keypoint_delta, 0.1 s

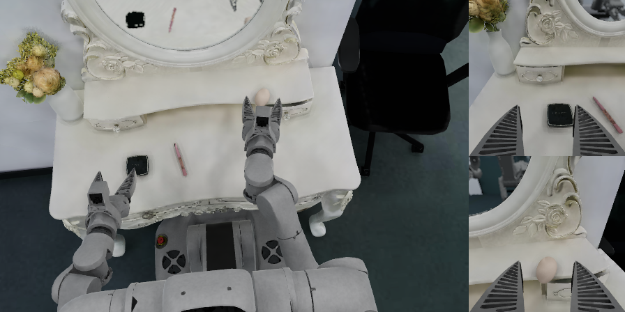R 71 1074 596, 8 44 90, 100 0 -8, 85. L -354 1112 381, -8 56 83, 100 0 10, 89. Camera 1237, -1 93 37, 100 1 0

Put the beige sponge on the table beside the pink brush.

R499500501494499499503500499 L500500500504500501495500499
